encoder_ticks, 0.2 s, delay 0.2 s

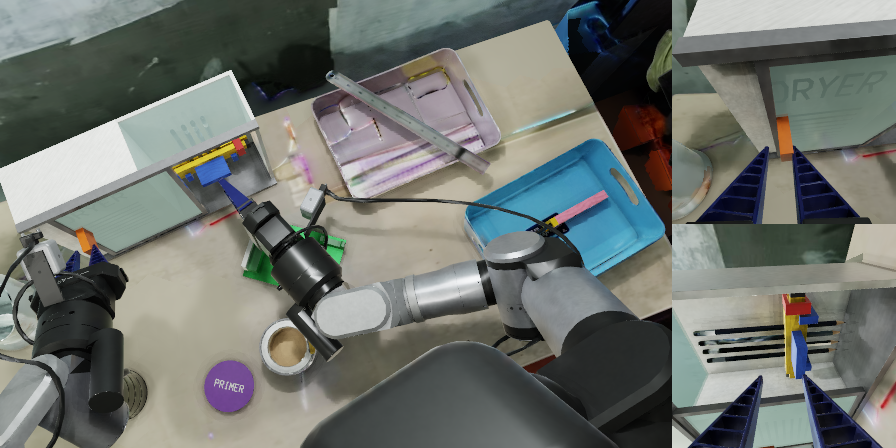R joints -36 -22 69 -83 64 59 109, 504 -11 119, 99 11 -9, -9 1 -100, 42. L joints -47 73 -60 -117 16 46 15, 511 219 166, 80 -16 -58, -20 -98 -1, 25. Camera 172 -11 982, 21 -13 -97, -53 -85 0
1642,1803,2829,1103,2771,2716,3290,42,1509,2882,1368,720,2226,2574,2218,25

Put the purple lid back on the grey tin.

1699,1722,2840,939,2757,2758,3221,42,1506,2891,1375,588,2225,2687,2192,24
